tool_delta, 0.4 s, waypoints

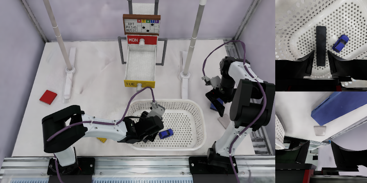R 398 866 412, 11 97 -20, 88 0 48, 80. L 38 915 338, 38 74 56, 83 0 -56, 48. Camera 944, -2 86 51, 100 2 0

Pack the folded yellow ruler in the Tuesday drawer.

R499500500500500500501 L505501494500499501501
